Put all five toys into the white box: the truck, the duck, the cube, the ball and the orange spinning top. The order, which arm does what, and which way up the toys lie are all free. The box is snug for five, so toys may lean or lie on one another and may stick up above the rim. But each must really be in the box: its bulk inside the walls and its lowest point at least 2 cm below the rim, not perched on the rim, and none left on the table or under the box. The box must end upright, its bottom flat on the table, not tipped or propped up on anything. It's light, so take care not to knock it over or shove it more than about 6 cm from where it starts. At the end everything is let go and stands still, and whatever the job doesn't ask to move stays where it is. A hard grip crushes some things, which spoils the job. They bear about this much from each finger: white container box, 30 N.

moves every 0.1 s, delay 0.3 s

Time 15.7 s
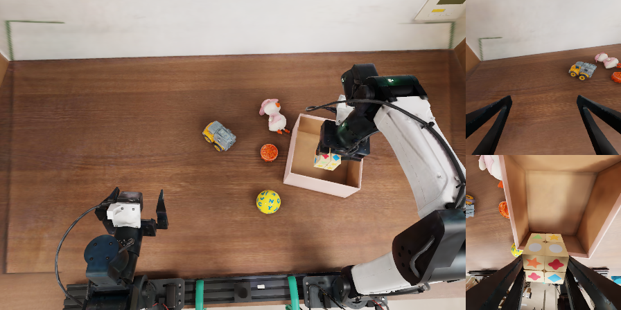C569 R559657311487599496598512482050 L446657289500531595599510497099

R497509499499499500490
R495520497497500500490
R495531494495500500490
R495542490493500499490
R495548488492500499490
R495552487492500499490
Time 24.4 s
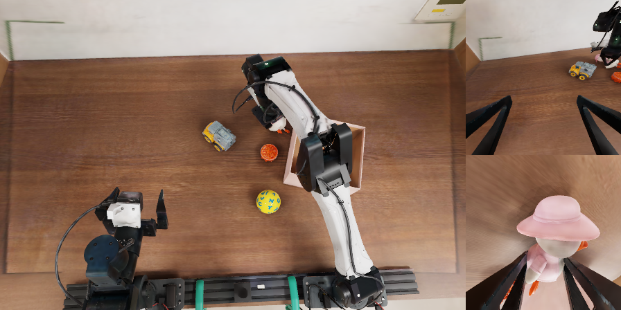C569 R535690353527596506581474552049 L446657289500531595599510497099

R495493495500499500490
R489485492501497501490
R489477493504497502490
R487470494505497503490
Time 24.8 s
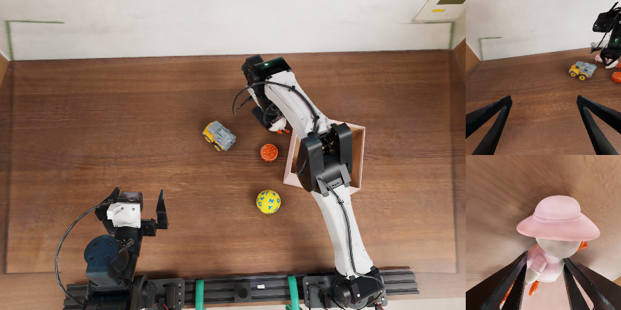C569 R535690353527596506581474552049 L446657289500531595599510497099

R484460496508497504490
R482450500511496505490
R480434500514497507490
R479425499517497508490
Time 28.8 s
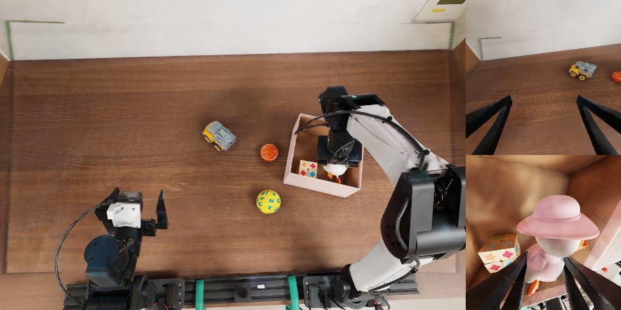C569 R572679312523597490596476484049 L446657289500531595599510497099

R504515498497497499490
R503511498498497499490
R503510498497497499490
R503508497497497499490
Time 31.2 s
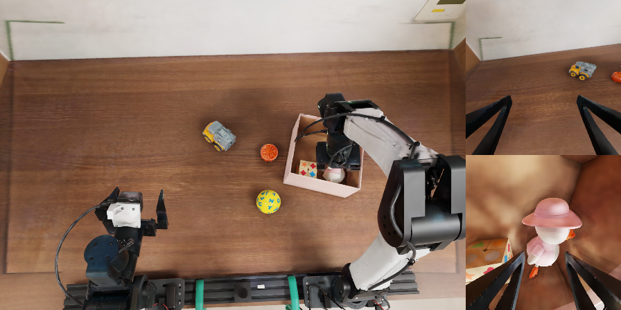C569 R573683311524596486596474490061 L446657289500531595599510497099

R444445522511484511500
R427454524511476516500
R414471524510468520500
R407484523509462522500
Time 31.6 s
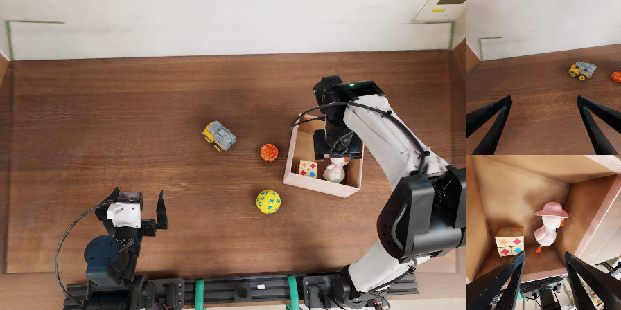C569 R566667315524597492597476496061 L446657289500531595599510497099

R404499522507460522500
R403506521506459521500
R404510518506461519500
R405511517507462518500
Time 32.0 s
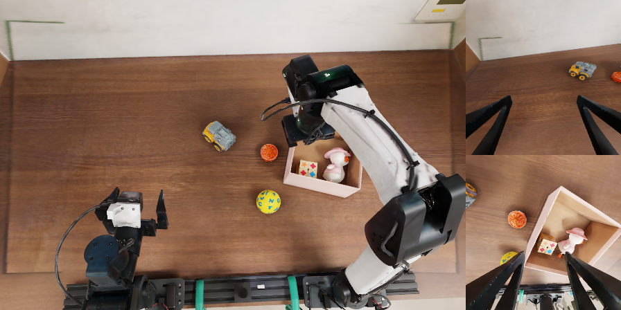C569 R542659324507599510596490525061 L446657289500531595599510497099

R415511513506467516500
R425510510505471514500
R448508507503479511500
R466505505501486509500
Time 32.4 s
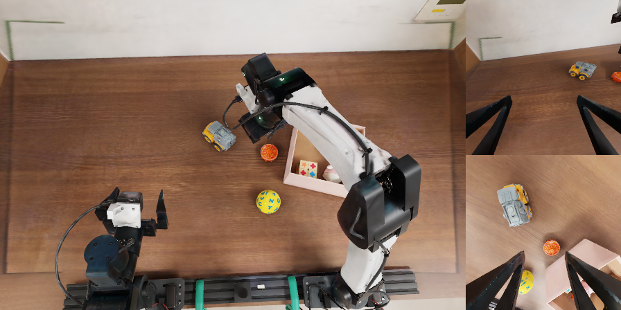C569 R514665333486597518581501559061 L446657289500531595599510497099

R479499501500491507500
R483495500500494506500
R485492500501496505500
R486492500501497505500
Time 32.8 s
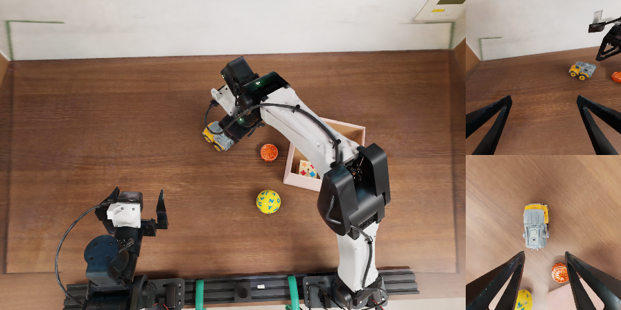C569 R501670336476596516569505573061 L446657289500531595599510497099

R487493500501497505500
R487493500500497505500
R489494499500497504500
R492496498
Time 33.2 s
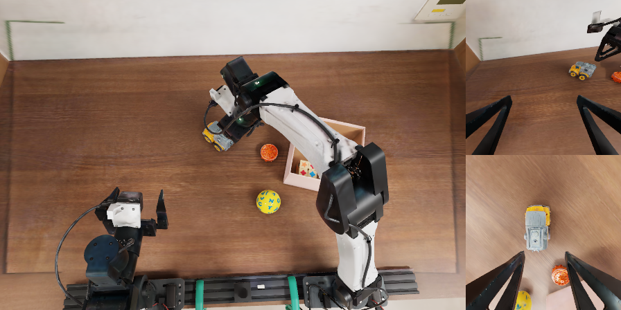C569 R500670337474595516567506574061 L446657289500531595599510497099

R495500496
R497500497
hold
hold
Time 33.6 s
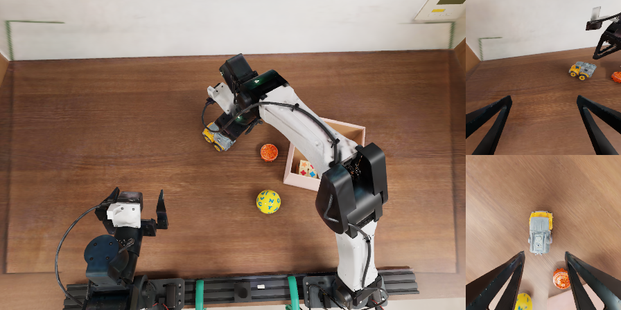C569 R498669337470594516565508575061 L446657289500531595599510497099

hold
hold
R500510497499500498528
R498519494498499498528
R494532493497499498513
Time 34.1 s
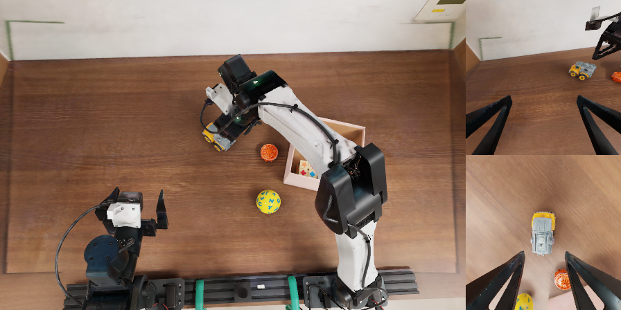C569 R497669337470594515565508576061 L446657289500531595599510497099

R494545491496499497500
R496548492496499496500
R498545492496499496500
R499530498498500498500
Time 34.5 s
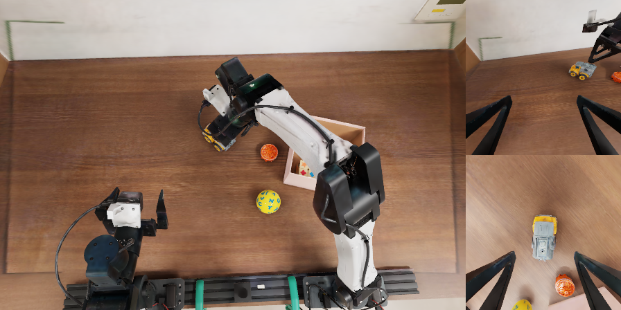C569 R495672337468593517563508577089 L446657289500531595599510497099

R500518502500501499500
R502511501
R504509498
R505510496498501498500
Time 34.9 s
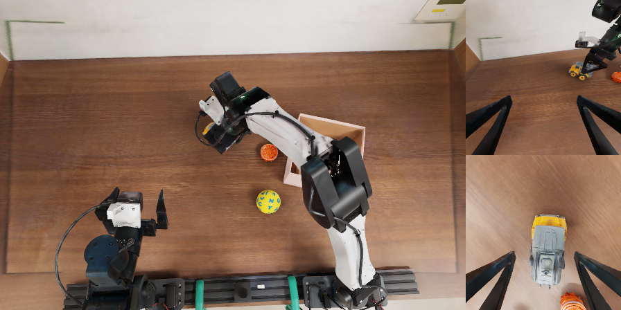C569 R492683337469594515562508578089 L446657289500531595599510497099

R505510496498501498500
R505510496498501498500
R505510496498501498500
R505509497498501498500
R504506498
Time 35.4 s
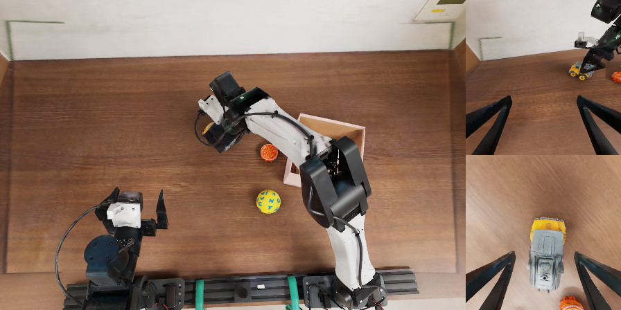C569 R491683338468593516562508578089 L446657289500531595599510497099

R503503499
R502501500
hold
hold
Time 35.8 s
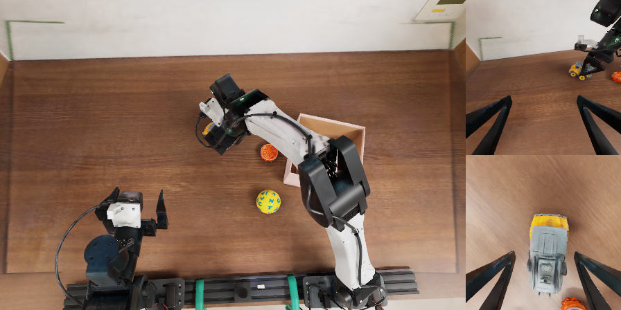C569 R492685337469594515562508578089 L446657289500531595599510497099

R501500501500501499460
R501500500500501500460
R500499500500501500464
R500499500500500500481
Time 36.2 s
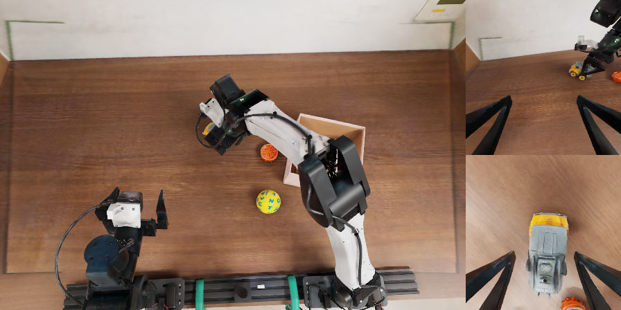C569 R492685337470594515562508578078 L446657289500531595599510497099

R500499500500500500482
R500499500500500500482
R500499500500500500482
R502486504502501501490
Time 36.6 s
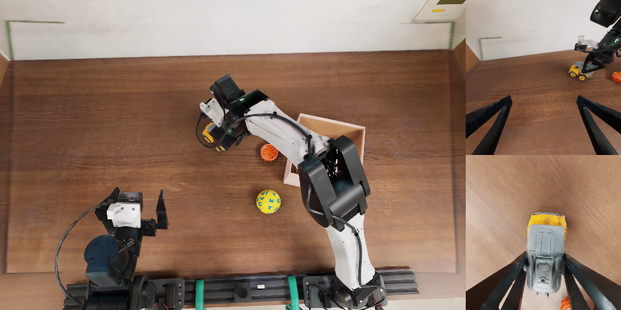C569 R492685337470594515563508578050 L446657289500531595599510497099

R504472509503502503490
R508463509504503503490
R509454509505503503490
R513442509506504504490
R515430510508506505490
R527423507508511505490
R539423502507516505490
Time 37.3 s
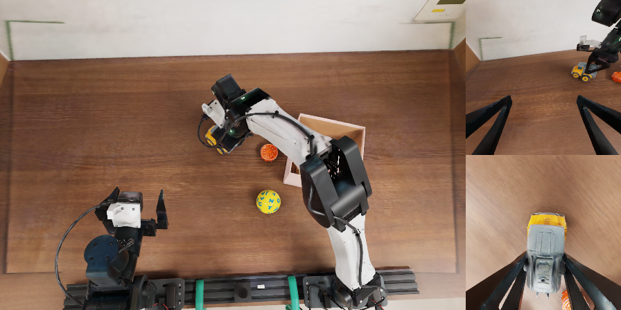C569 R495684334473596511564509576050 L446657289500531595599510497099

R557427497506525504490
R572436491504532502490
R581447487503539501490
R585454487504543501490
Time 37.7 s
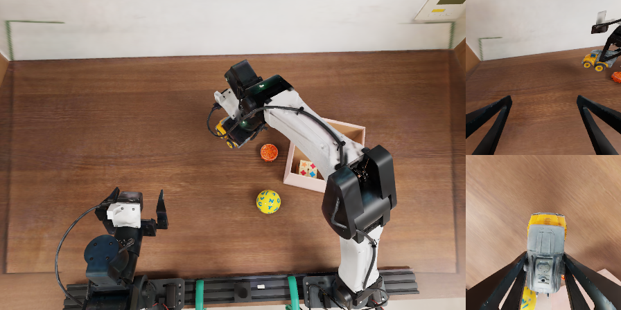C569 R505668333474595515572509569050 L446657289500531595599510497099

R587465486504547502490
R588472485504548502490
R578486486504544501490
R568496487504539501490
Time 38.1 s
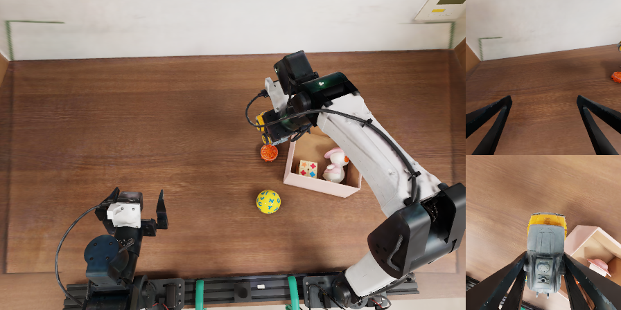C569 R531655328482596523593509535050 L446657289500531595599510497099

R544504492503527500490
R526506496502518500490
R512500500503509500490
R507494501504505500490
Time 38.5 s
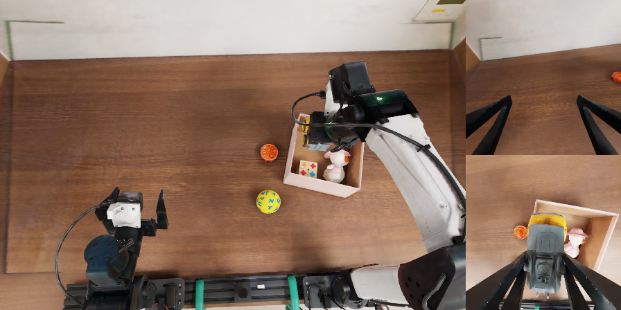C569 R555654322494596529599509491050 L446657289500531595599510497099

R506490502505503500490
R506489502505502500490
R506489502505502500490
R505488503505502500490
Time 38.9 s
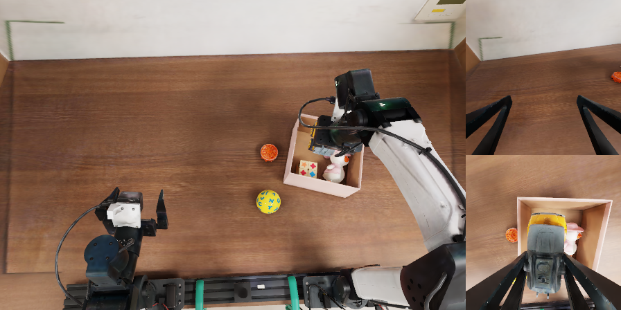C569 R559657321497596527598508481050 L446657289500531595599510497099

R504490502504501500490
R502493501
R502496501
R501498501
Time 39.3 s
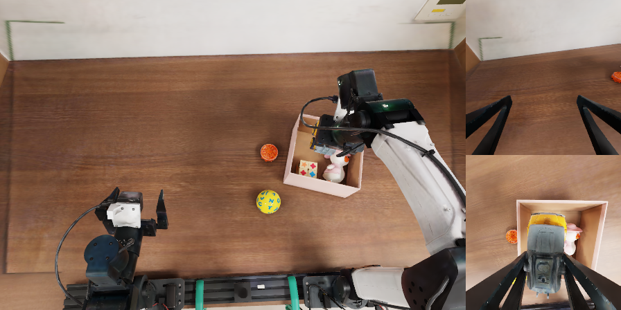C569 R559656321497595530598509480050 L446657289500531595599510497099

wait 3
R498506501499499499490
R497514502498499499490
R495523503497499499490
R493532502496498499490
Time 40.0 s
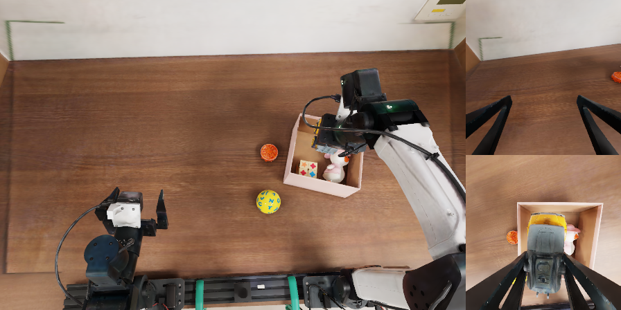C569 R560655322497595531597509480050 L446657289500531595599510497099

R492541502495499499490
R491548500494499499490
R491551499494499500490
R492552497494499500490
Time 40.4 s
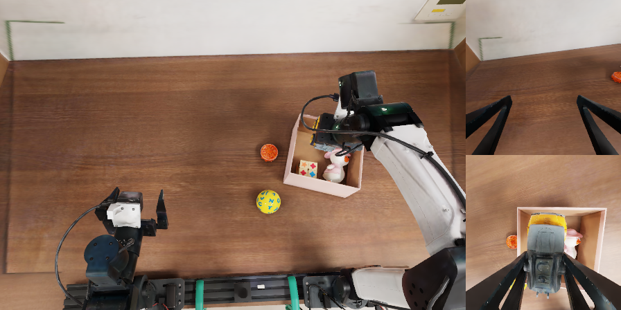C569 R560658325498594534597510480050 L446657289500531595599510497099

R493548496494500500490
R494545496494500500490
R494539496494500500490
R494535495494500500490
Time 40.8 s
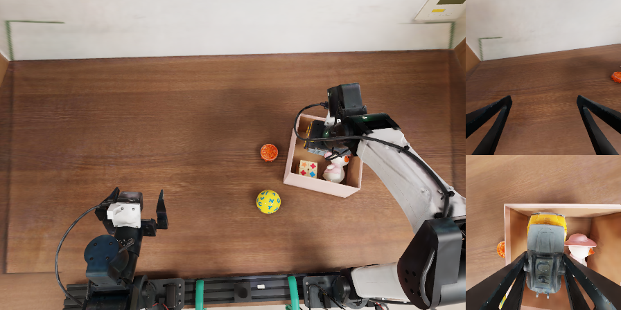C569 R559671327498594534597510480050 L446657289500531595599510497099

R496525496496500500490
R498517498498501500490
R498512497
R498511496497500500490
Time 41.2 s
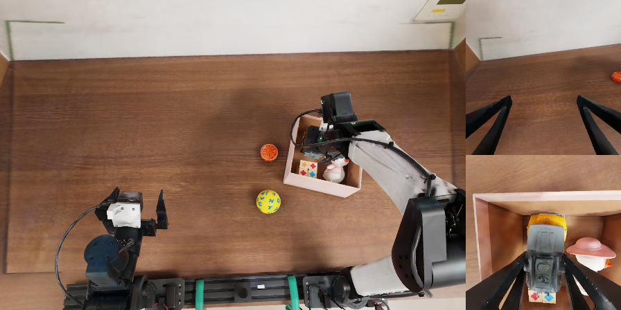C569 R559680328498594534597510479050 L446657289500531595599510497099

R498511496497500500490
R498511496497500500490
R498511496497500500490
R498510496497500500490
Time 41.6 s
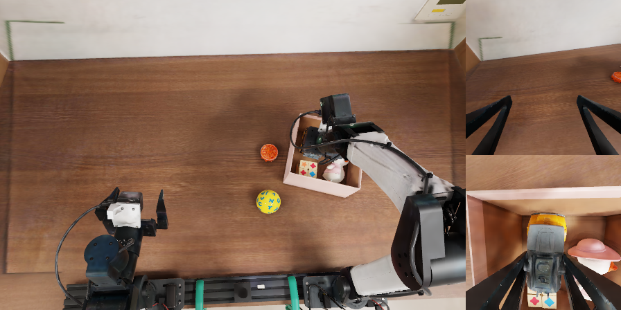C569 R559681328498594534597510479050 L446657289500531595599510497099

R498510496497500500490
R498508497497500500490
R498504498
R498501499
R498500500
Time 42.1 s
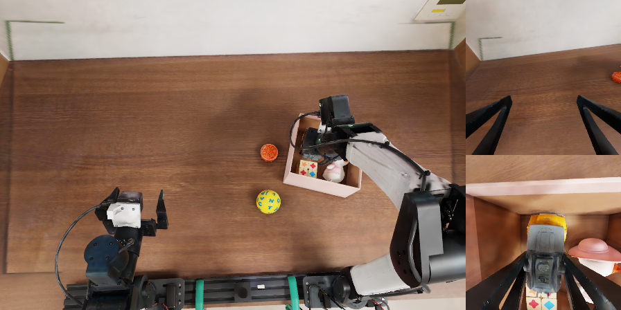C569 R559683328498594533597510478050 L446657289500531595599510497099

R498499500
hold
hold
hold
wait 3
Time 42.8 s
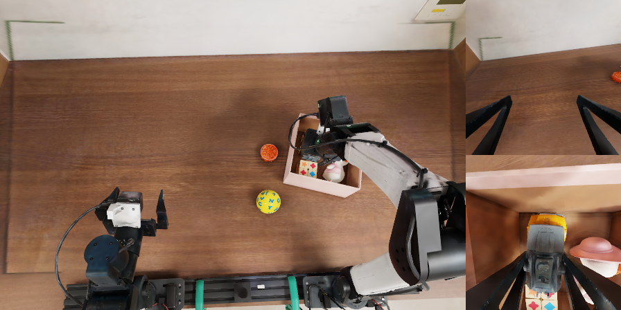C569 R559684327498595532597509478050 L446657289500531595599510497099

R499499501500500500514
R500498501500500500510
R501487505503500500507
R502475509505501501500
R504467509506501501500
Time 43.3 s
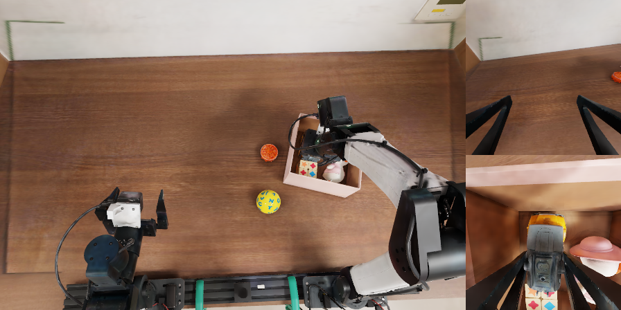C569 R559684327498595531597509478056 L446657289500531595599510497099

R506461507506502501500
R507455504506501501500
R507451502506501500500
R500443500505496499500
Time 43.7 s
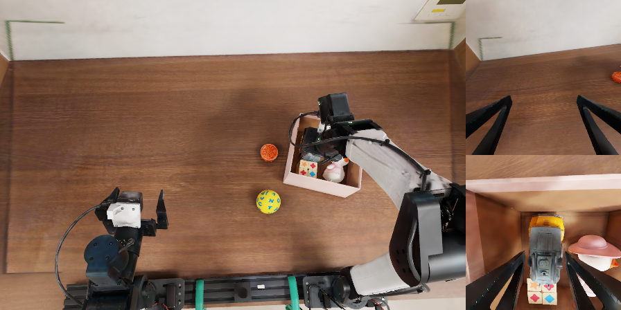C569 R559681327498595530597509478060 L446657289500531595599510497099

R494436499505491498500
R485438502502481495500
R476444504498472492500
R467460508495461488500
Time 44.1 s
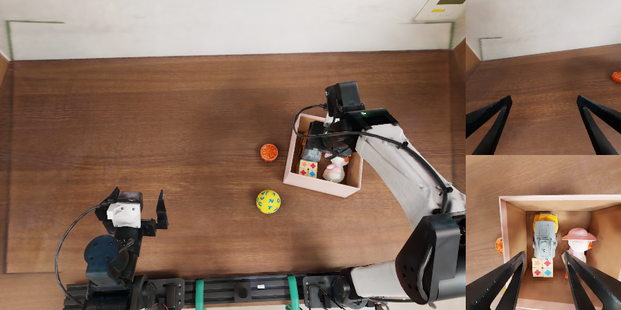C569 R559668324498596528597508479060 L446657289500531595599510497099

R462479511492455485500
R457505510488450484500
R454519511487447484500
R456537510486450486500
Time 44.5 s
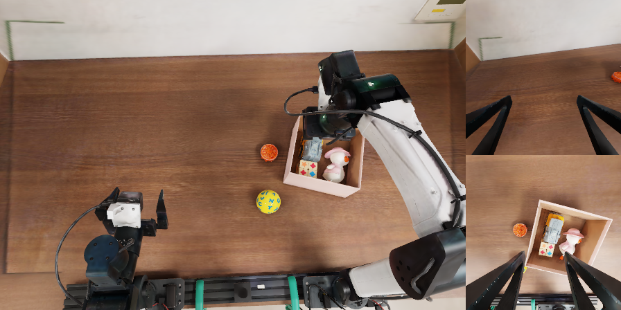C569 R550650324498598522600500507060 L446657289500531595599510497099

R458547509486452487500
R468546507487461489500
R475542506489468491500
R486529504492477494500
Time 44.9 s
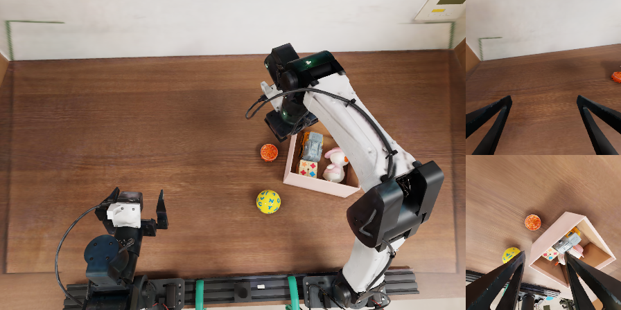C569 R533658327506600505583492555060 L446657289500531595599510497099

R494521502494484496500
R499510501497490498500
R501503502499494499500
R501500502499496499500
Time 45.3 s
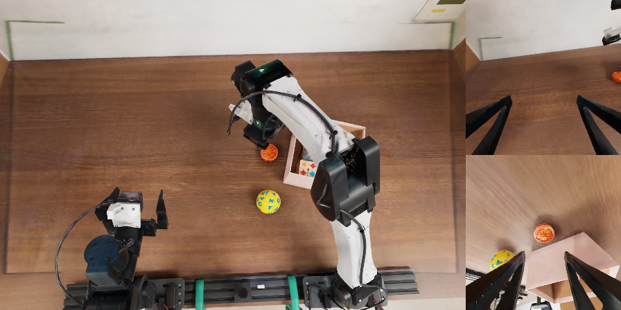C569 R524673328515599495562495579060 L446657289500531595599510497099

R501500502500497499500
R501501501500497500500
R501502501499497500500
R501502499
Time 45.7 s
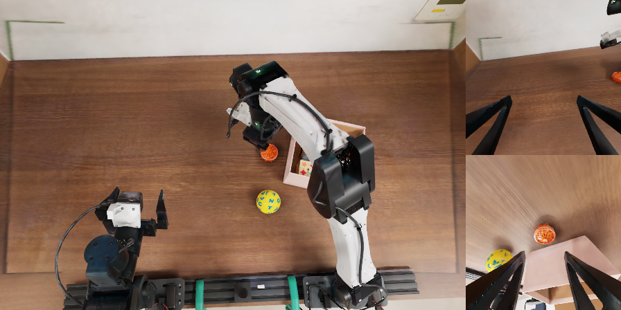C569 R524674328516598494558495581060 L446657289500531595599510497099

hold
hold
hold
hold
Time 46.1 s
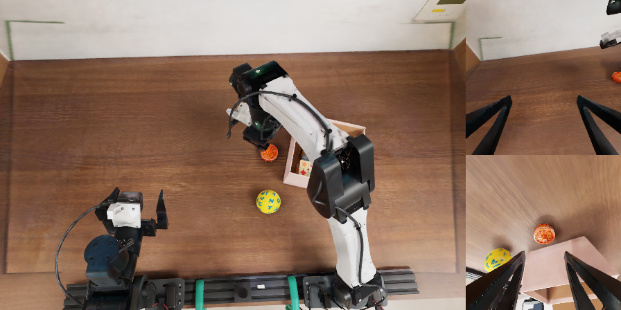C569 R524674328517598494556496583060 L446657289500531595599510497099

R505507499498501499524
R509514497496502498524
R513523497495502497511
R516530495493502496500
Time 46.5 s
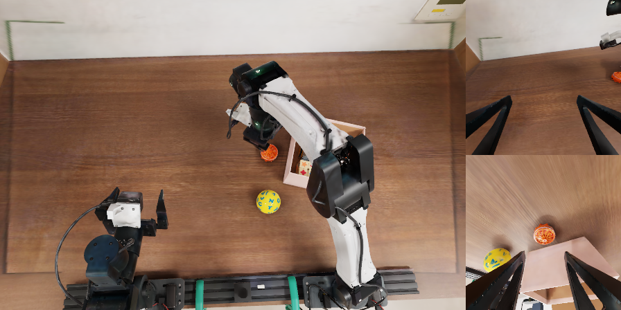C569 R524674328517598494555496583066 L446657289500531595599510497099

R517536494493501495500
R517537493493501496500
R514533492494501496500
R511528492494501497500
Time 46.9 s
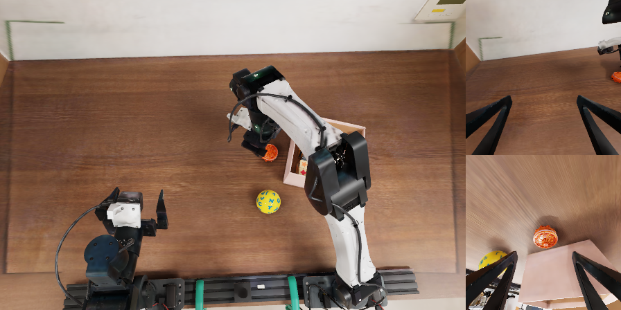C569 R525680328519598490555498583083 L446657289500531595599510497099

R506519496497501498500
R502512498499500499500
R502506498
R504505497
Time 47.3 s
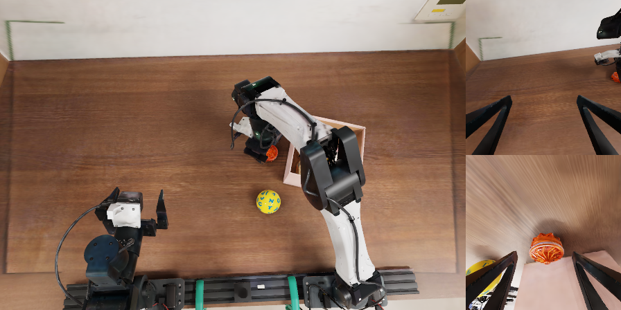C569 R527690326522596485555500584083 L446657289500531595599510497099

R505504497
R505504497
R505504497
R505504497
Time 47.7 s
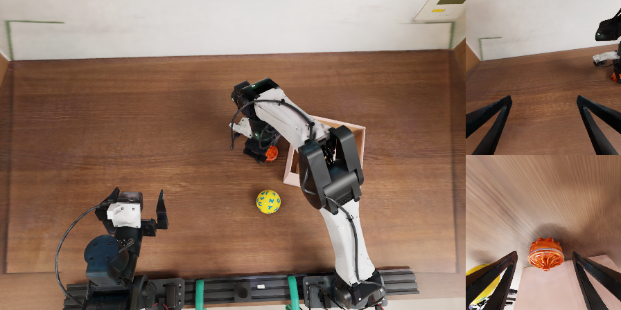C569 R527691327521597486555500584083 L446657289500531595599510497099

R505504496
R503503498
R502501499
hold
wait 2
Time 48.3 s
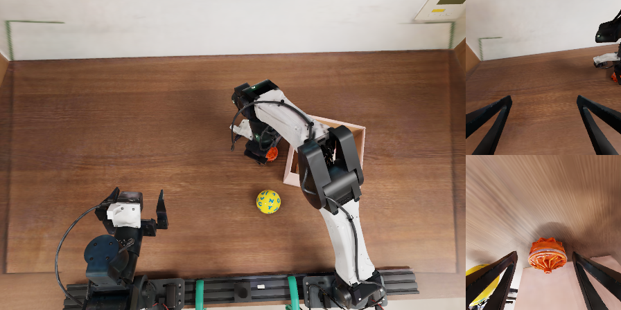C569 R528692326522596485555501584083 L446657289500531595599510497099

hold
R500500500500500500460
R500500500500500500460
R500500500500500500472
R499500500500500501483
R499500500500500501483
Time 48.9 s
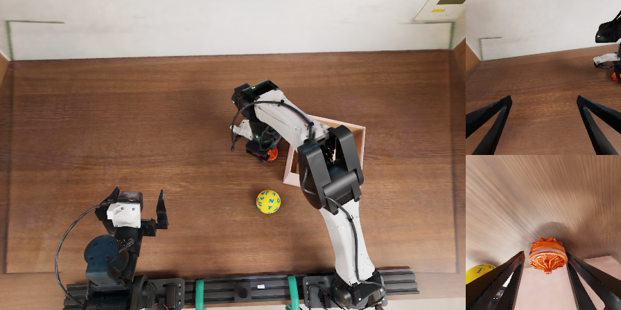C569 R528692326523596485555500584056 L446657289500531595599510497099

R499500500500500501483
R495489503503500502490
R491478506506499503490
R488469506507498504490
R486461507509498505490
R484448510512498507490
R483438510513498508490
R490426512516504510490
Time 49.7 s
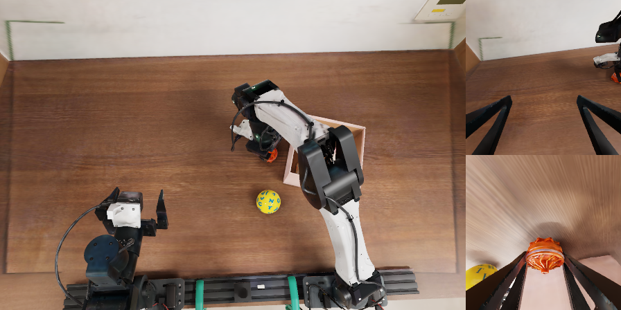C569 R528692326523596485555500584051 L446657289500531595599510497099

R498419513517510511490
R511420503515524512490
R520425494513537513490
R533440485508552513490
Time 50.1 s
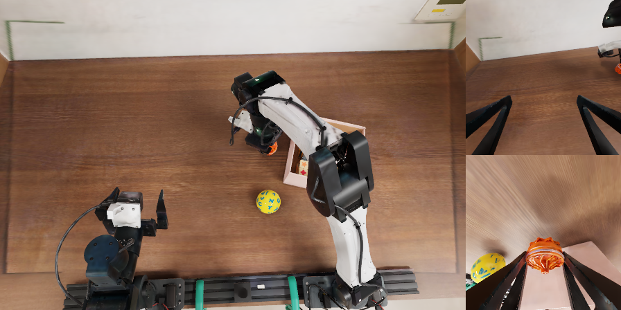C569 R526679327519598493555496584051 L446657289500531595599510497099

R540456476503561513490
R542476472497565512490
R542488471494566510490
R535498475491560508490
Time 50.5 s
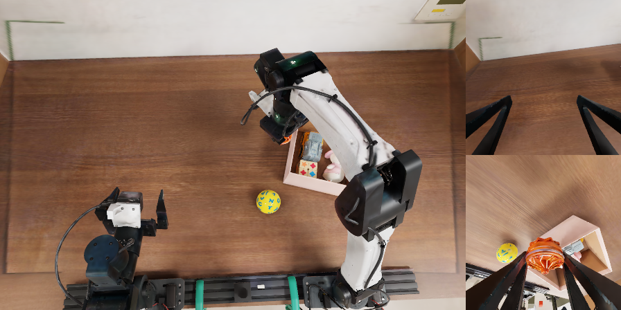C569 R535660326507600500581494559051 L446657289500531595599510497099

R529504478490553506490
R517505484492539504490
R510503489494529503490
R502496495498517502490
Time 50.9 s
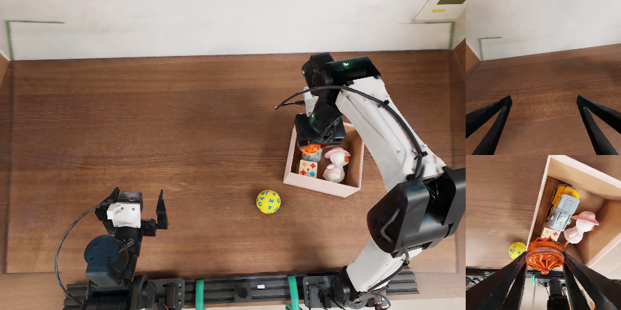C569 R550660317498599489600502500051 L446657289500531595599510497099

R499493498501511502490
R498492499502506502490
R498491499502504501490
R498490500502504501490
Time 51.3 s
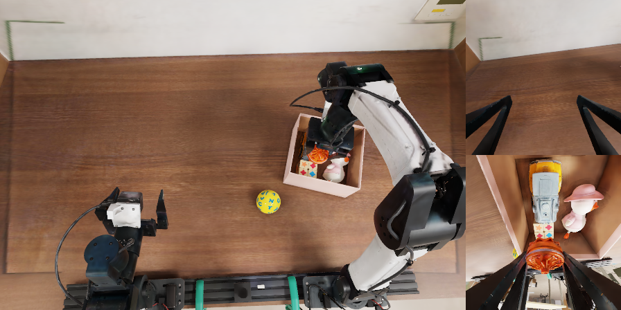C569 R555663313493598482596502473051 L446657289500531595599510497099

R499490500503503501490
R499491501503502501490
R499491501503501501490
R500495501
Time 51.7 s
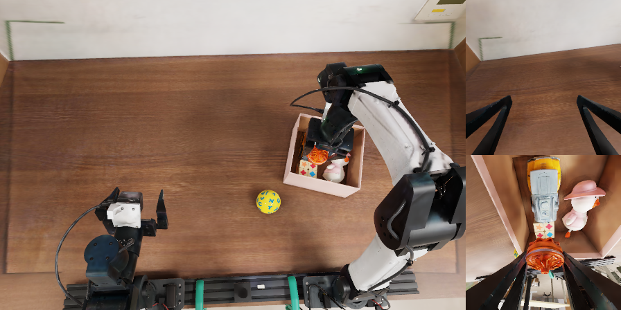C569 R554663313492598482595502470051 L446657289500531595599510497099

R500498501
hold
hold
R497503499499499500490
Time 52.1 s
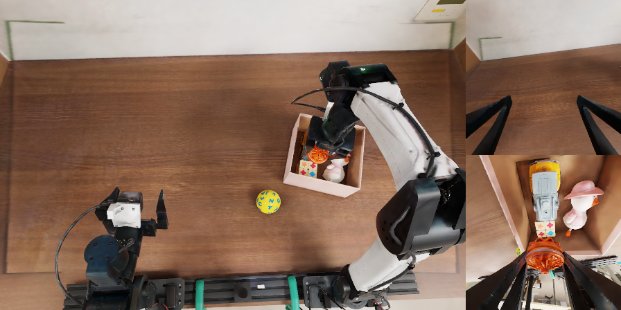C569 R554661313491598484595503469051 L446657289500531595599510497099

R493507497
R492519494497498500490
R492531491494499499490
R492537488492498499490
R493540488492499499490
R495540489492499498490
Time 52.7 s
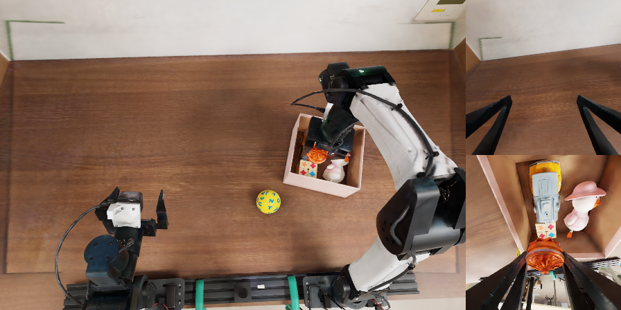C569 R554664313491598484595504468051 L446657289500531595599510497099

R496538488491499498490
R497528491493499499490
R499520494495500499490
R499514495496500499490
